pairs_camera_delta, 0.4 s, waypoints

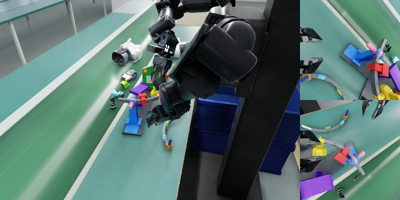R 34 -98 1125, -30 92 23, -74 -38 55, 29. L 12 99 950, -45 49 75, 82 -10 56, 37. Camera 788, 0 -82 -57

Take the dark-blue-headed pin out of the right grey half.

R: position x=+0 y=+0 z=+0 rotation rx=+0.0 ry=+0.1 rz=-0.1 grip=+1 | L: position x=+89 y=+69 z=+44 rotation rx=-3.5 ry=+8.3 rz=-10.3 grip=+1
